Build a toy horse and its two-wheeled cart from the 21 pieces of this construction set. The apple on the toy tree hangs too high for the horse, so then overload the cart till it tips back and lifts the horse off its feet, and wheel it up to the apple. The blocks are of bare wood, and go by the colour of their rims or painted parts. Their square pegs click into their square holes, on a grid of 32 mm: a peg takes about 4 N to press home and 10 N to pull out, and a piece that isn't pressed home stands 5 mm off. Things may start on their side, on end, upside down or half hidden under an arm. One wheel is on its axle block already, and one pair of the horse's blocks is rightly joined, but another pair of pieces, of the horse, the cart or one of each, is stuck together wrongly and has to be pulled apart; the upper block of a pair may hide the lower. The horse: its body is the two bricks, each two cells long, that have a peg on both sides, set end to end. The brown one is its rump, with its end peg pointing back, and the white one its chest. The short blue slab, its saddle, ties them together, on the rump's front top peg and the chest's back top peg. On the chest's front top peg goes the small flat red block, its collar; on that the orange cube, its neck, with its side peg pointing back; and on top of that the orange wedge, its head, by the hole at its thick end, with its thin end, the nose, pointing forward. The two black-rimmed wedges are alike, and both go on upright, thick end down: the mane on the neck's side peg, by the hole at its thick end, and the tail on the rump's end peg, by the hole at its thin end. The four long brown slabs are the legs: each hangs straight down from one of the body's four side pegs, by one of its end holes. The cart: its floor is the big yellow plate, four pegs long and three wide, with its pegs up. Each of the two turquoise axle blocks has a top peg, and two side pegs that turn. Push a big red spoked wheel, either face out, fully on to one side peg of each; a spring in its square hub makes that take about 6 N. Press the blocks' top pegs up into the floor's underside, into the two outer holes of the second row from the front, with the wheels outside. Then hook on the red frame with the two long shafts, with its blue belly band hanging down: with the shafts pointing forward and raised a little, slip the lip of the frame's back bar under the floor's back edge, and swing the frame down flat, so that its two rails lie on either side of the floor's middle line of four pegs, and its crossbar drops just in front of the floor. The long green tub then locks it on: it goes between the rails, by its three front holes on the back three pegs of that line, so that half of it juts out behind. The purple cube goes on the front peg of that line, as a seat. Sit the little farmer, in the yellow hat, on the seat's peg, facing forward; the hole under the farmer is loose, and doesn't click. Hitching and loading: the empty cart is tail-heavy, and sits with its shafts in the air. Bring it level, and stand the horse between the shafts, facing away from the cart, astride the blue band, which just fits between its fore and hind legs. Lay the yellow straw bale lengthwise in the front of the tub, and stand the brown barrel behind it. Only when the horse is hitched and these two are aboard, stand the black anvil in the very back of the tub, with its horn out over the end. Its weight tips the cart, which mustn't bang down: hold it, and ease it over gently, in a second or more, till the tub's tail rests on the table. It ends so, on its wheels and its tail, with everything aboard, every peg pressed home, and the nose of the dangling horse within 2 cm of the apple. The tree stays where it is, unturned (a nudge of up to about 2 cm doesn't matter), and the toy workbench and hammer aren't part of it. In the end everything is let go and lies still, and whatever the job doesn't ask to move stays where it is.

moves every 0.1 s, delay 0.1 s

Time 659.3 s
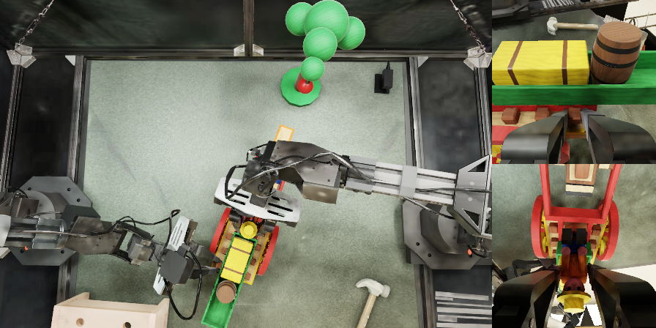C581 R499674244486588455405500530028 L485691225582548470535499594011

R500500500
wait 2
R500502500
R500505501
R500506501
R500508500
R500509500
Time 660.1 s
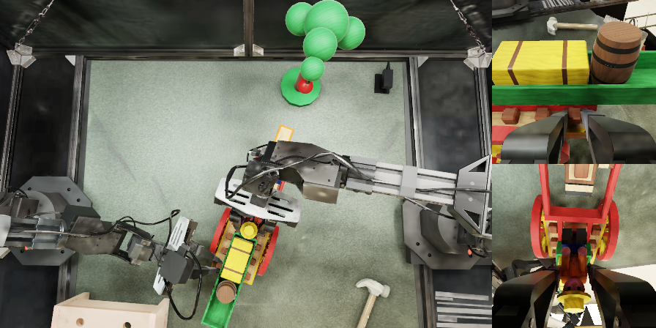C581 R499674244485588455405499530028 L485691225582548470535499594011

R499509500
R500511500
R500500500
R500500500
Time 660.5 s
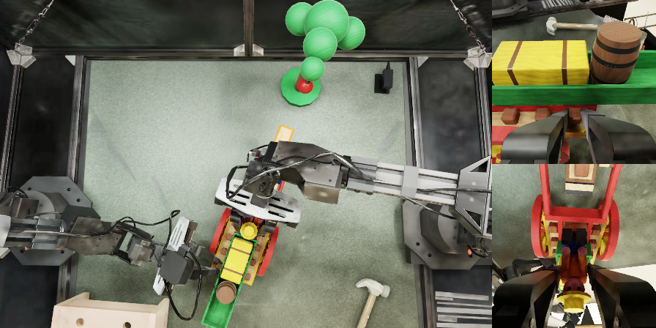C581 R499674244485588455405499530028 L485691225582548469535500594011

hold
hold
hold
hold
R500501499
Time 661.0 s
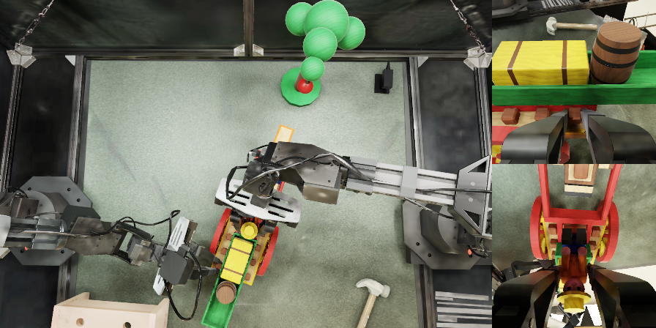C581 R499675244485588456405499530028 L485691225582548469535500594011

R500503499
R500504500
R500505500
R500505500
